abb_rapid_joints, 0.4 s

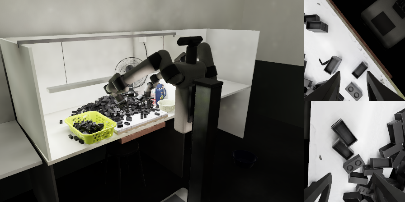R joints -69 20 -89 -69 13 22 -45, 497 -71 81, 8 12 -99, 97 22 11, 57. L joints -46 41 -52 -75 -3 -25 -76, 455 130 123, -23 -44 -87, -80 60 -9, 36. Camera -848 990 753, 72 -60 -34, -64 -77 0
T_ROB_R: MoveAbsJ [-68.5,20.0,-89.2,-68.7,13.2,21.6,-44.9], vmax, fine, tool0;
T_ROB_R: g_MoveTo 56.9;
T_ROB_L: MoveAbsJ [-46.5,41.4,-52.3,-75.2,-2.6,-25.3,-75.7], vmax, fine, tool0;
T_ROB_L: g_MoveTo 36.1;

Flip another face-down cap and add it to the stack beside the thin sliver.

T_ROB_R: MoveAbsJ [-69.8,15.9,-92.2,-62.0,2.1,9.9,-50.3], vmax, fine, tool0;
T_ROB_R: g_MoveTo 58.5;
T_ROB_L: MoveAbsJ [-44.4,46.2,-53.2,-79.6,12.5,-16.3,-75.8], vmax, fine, tool0;
